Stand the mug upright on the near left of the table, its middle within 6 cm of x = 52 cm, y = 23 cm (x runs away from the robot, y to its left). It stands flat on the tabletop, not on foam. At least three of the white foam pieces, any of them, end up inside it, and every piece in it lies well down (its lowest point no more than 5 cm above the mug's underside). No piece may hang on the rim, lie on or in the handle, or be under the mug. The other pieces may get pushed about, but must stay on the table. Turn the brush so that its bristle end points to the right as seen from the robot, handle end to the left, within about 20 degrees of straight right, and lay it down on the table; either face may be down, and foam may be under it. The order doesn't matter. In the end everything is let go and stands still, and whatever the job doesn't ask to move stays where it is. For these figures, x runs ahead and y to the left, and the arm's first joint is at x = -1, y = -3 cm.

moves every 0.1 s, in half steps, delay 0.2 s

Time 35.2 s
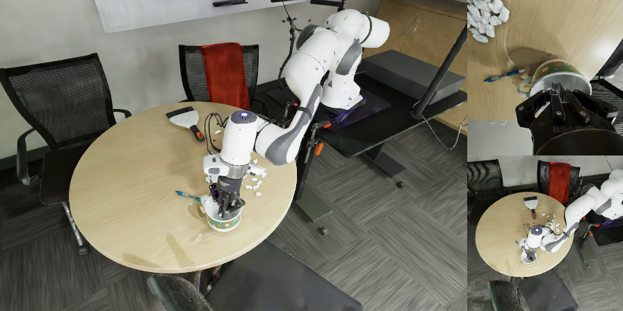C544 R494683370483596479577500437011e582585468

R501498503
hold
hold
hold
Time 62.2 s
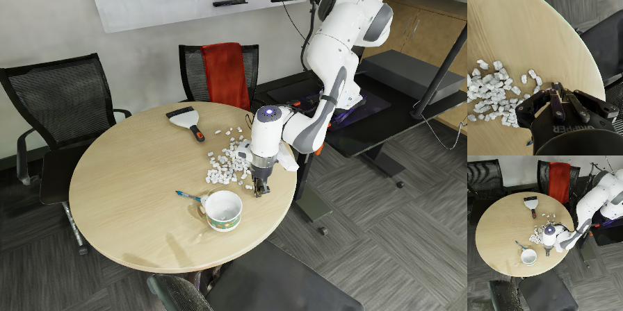C544 R524683394498600495530496405013e594555470

R434386463495454513490
R433416462495454513490
R447448469498462512490
R445472462497460514490
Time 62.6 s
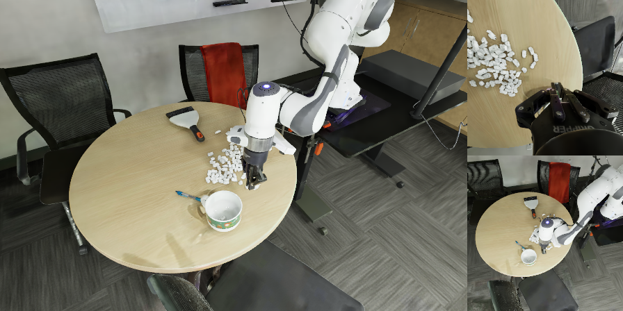C544 R514666387492599488549494413013e593551473

R438484453499456516490
R447496459499464515490
R438514453499464516490
R433528448498464518490
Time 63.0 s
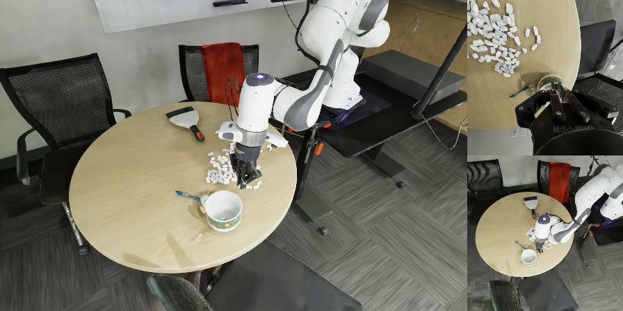C544 R508662382489598484562494422013e590554473

R433530448498466518490
R440548452497474516490
R451558458497480514490
R460560463500486513490
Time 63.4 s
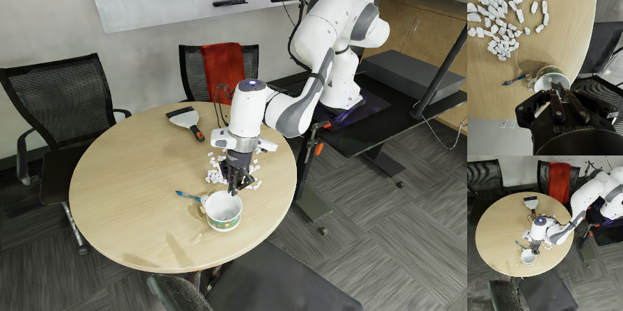C544 R500667376487597480573496432013e585563472

R467554468501488511490
R474534472501490509490
R478526478501492509490
R481522483502492507490
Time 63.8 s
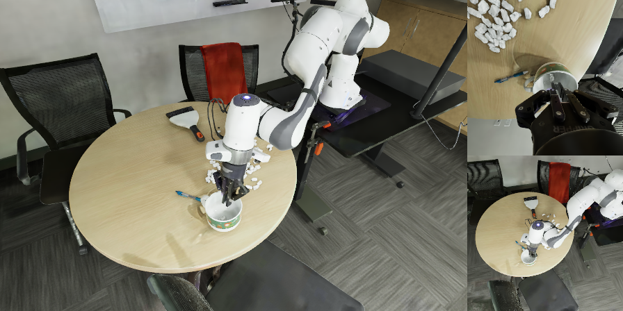C544 R497675373485597479575497434013e582572470

R484520486502494507490
R485522489502494505490
R486520491502494505490
R488520492502494505490
